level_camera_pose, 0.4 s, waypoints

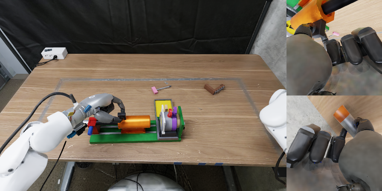R 616 592 360, 20 95 -24, -97 17 -15, 24, tips -55 -148 227, -54 -182 226, -27 -140 130, -8 -146 121, 9 -152 116. L -88 516 360, 50 87 0, -1 0 100, 13, tips -56 159 215, -56 181 215, -28 152 127, -8 158 118, 9 162 111. Camera 642, -1 74 67, 100 2 0
R654648340520595476403517485024t500500500i500500500m500500500r500500500l500500500 L478629340550587500499500600013t500500500i500500500m500500500r500500500l500500500

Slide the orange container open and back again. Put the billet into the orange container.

R654648340521595476403518486016 L475629340551586501498500600003i500501500
